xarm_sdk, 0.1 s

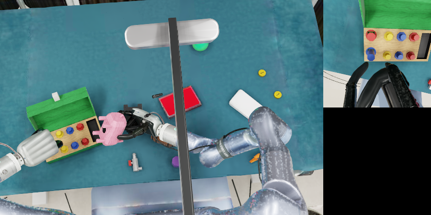R 328 134 141, -25 92 32, 87 35 -34, 59, tips -12 86 129, -24 135 147, -24 78 85, -39 80 71, -56 81 63. L 307 356 109, 7 -6 -100, 31 -95 8, 32, tips 32 91 123, 54 122 141, 40 78 77, 54 79 64, 69 81 54. Camera -60 29 1331, 35 -3 -94, -9 -100 0
right.set_servo_cartesian([327.5, 133.6, 140.5, -47.0, -62.1, -24.4])
right.set_gripper_position(490)
right.move_thumb(-12.5, 86.3, 129.3)
right.move_index(-24.0, 135.1, 146.6)
right.move_middle(-24.5, 78.0, 84.7)
right.move_ring(-39.0, 79.9, 70.7)
right.move_little(-56.3, 80.7, 62.9)
left.set_servo_cartesian([306.7, 356.0, 108.8, 175.4, -2.8, 18.6])
left.set_gripper_position(264)
left.move_thumb(32.2, 91.2, 122.8)
left.move_index(54.0, 121.6, 140.6)
left.move_middle(39.9, 78.1, 76.9)
left.move_ring(53.9, 78.9, 64.4)
left.move_little(69.1, 81.3, 53.7)

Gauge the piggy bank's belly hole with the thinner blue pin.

right.set_servo_cartesian([327.7, 133.4, 140.4, -47.1, -62.2, -24.3])
right.set_gripper_position(116)
right.move_thumb(-12.5, 86.2, 129.5)
left.set_servo_cartesian([306.8, 361.7, 103.0, 176.8, -1.8, 20.9])
